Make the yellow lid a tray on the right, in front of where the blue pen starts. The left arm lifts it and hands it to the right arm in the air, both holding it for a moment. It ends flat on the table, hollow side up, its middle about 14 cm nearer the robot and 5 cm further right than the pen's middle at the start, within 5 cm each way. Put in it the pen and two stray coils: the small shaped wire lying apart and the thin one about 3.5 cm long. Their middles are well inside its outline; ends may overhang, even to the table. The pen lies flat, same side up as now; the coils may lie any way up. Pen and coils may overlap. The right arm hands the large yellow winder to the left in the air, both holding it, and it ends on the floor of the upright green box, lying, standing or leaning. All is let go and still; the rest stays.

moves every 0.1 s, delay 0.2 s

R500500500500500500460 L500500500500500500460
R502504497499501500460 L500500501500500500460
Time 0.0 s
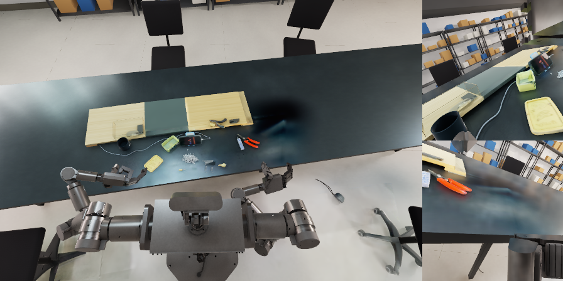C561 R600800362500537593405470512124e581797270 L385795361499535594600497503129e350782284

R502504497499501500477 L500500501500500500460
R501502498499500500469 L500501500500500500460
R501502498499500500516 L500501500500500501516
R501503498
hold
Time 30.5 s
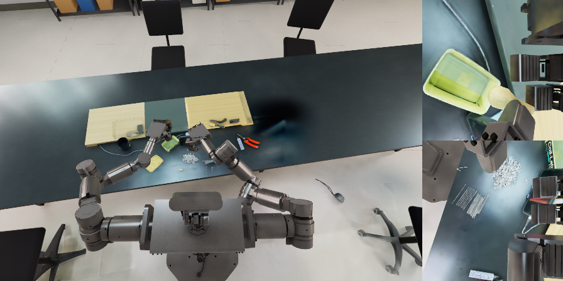C561 R487775389504598481492482402042e558765325 L439803424542591503481505598000e365755327

hold
L500504501e502503500
L500515503e507510497
L500528502e513518495
L501535498e516521493
L501534495e515520492
L502523496e510513494
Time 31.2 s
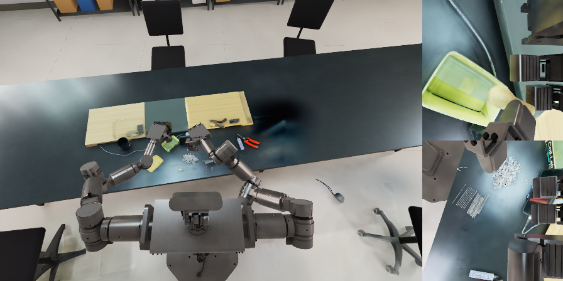C561 R487775389504598481492482402042e558765325 L438811425541591504480505598000e367760325

L501511498e505505498
L500502499
hold
hold
hold
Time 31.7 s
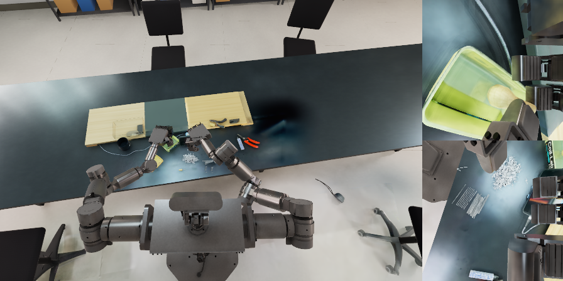C561 R487775389504598481492482402042e558765325 L439820423541591503481505598000e371765323

hold
L500499500500500500524
L500499500500500500524
L500498501500500500514
L500497500
L500480500
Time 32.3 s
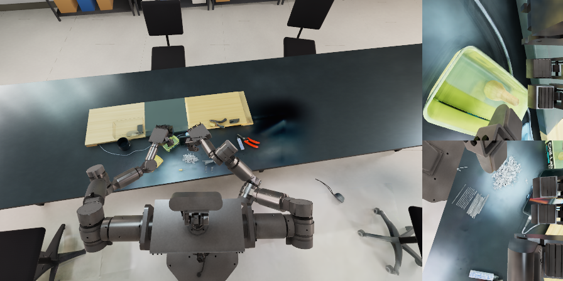C561 R487775389504598481492482402042e558765325 L439819423541591503481505598022e371764324

L500463500
L500476500
L499493501
hold
hold
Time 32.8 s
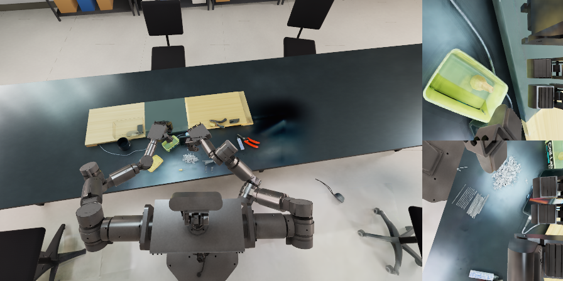C561 R487775389504598481492482402042e558765325 L439808424541591505480504598022e366759325

hold
hold
L495491492499497502540
L490482485497494504540
L490480482496493504540
L488479483497492504537
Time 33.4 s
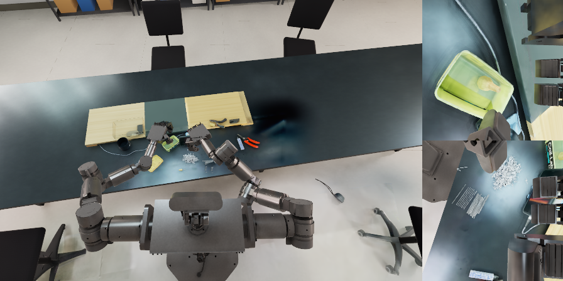C561 R487775389504598481492482402042e558765325 L438807421538592503478505597052e365758325

L494488490498495502522
L499497498499499500507
hold
hold
hold
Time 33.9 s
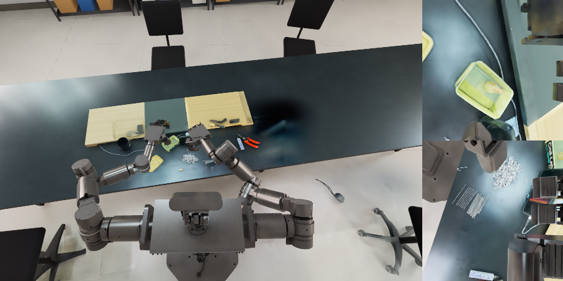C561 R487775389504598481492482402042e558765325 L434800416534594504469508595096e361752327

hold
R501500502501501501500e501502500
R504499508503502502500e504504499
R508499516506503502500e507507498
R512497522509504502500e510510497
R517495526512505503500e513514496
R521493530515505503500e517517494
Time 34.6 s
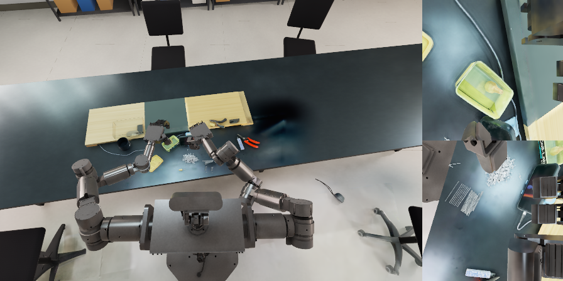C561 R489774393501599487489488401042e560767324 L434800416534594504469508595096e361752327

R525490531518504502500e520519492
R527486529521504502500e523520490
R528484525522503501500e525521489
R530481519524501498500e528521486
R528479511525498496500e531521484
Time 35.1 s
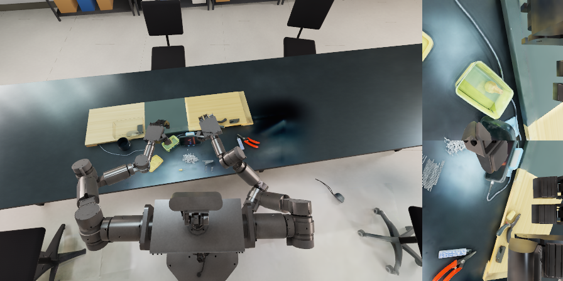C561 R501768409495598520481519404042e570777320 L434800416534594504469508595096e361752327

R524478501526496494500e533521481
R519480491526494492500e533519479
R513483481525491489500e535517477
R507489472524489485500e536515476
R501497464522487483500e536512475
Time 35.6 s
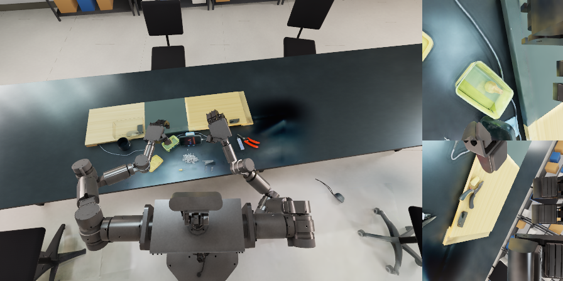C561 R513757410499578563492562422042e587787311 L434800416534594504469508595096e361752327

R496505458520485480500e536509475
R494514454518485478500e534506475
R492524450515484477500e534504475
R494532449513484474500e533500477
R496540449508484475500e535497480
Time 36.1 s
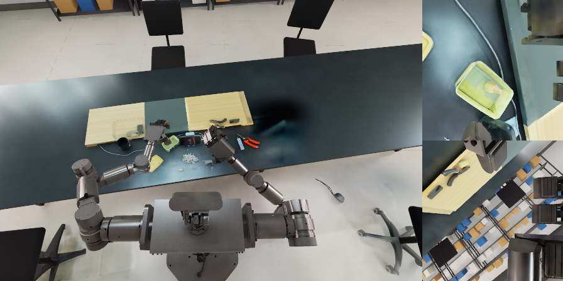C561 R512758388500549587535582455043e605792299 L434800416534594504469508595096e361752327

R502544453509486474500e532496480
R506547455506487475500e529494481
R510546460504489476500e525493483
R515544465504490476500e523493484
R518541469503491478500e520493486
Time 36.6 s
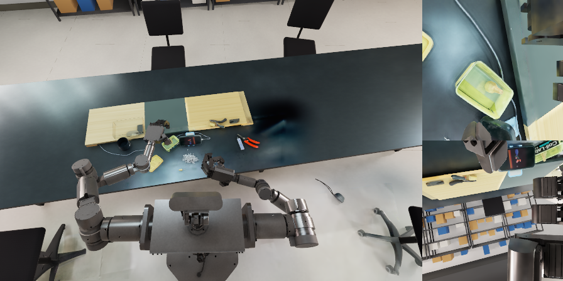C561 R513781363494536593577560481043e621791288 L434800416534594504469508595096e361752327

R519535475502493481500e517493489
R519530480501495484500e515493491
R516523485501496488500e512494493
R512517489500497491500e508496495
R507509494500499495500e504498497
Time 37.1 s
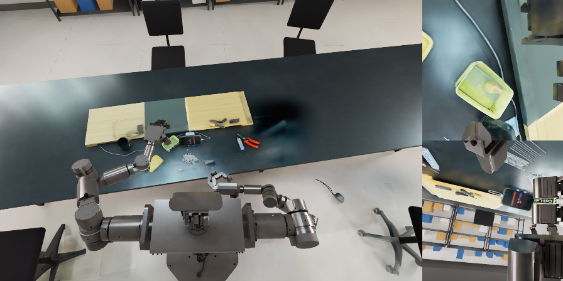C561 R522799350494534594595530495043e631787282 L434800416534594504469508595096e361752327

R503503498e502499499
hold
hold
hold
hold
